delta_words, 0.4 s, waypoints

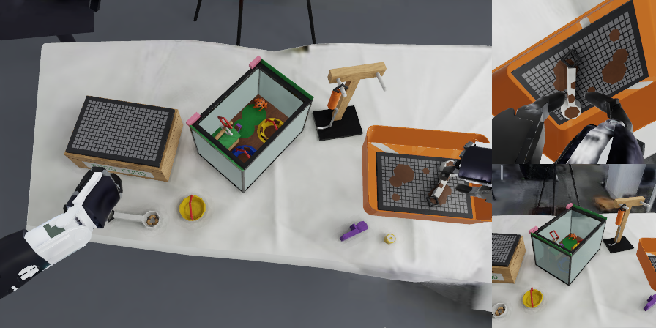R 408 704 237, -11 98 16, -82 -18 55, 24, tips 20 3 148, 13 50 146, 0 30 93, -13 21 91, -33 33 92. L -298 709 242, -24 80 54, 91 -1 42, 50, tips 19 -3 149, 29 69 138, 28 31 78, 40 30 74, 52 31 72. Camera 770, 0 93 37, 100 0 0

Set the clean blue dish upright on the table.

R tipaway 0 open 6t500500500i500500500 L right 79 down 7 near 38 tipnear 16 tipright 22 close 7t500500500i500500500
